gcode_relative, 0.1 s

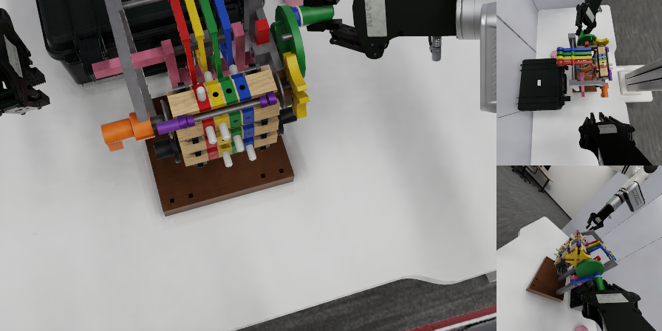R 448 -101 242, 45 82 -37, 64 -1 77, 20. L 420 182 284, 2 -17 -99, -100 0 -2, 18. Camera 110 69 822, 32 -9 -94, -27 -96 0

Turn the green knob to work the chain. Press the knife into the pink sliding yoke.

T1 G91 G1 X-0.1 Y-0.1 Z-2.9 A0.0 B0.0 C0.0 S7.2
T2 G91 G1 X0.0 Y0.0 Z0.0 A0.0 B0.0 C0.0 S16.6
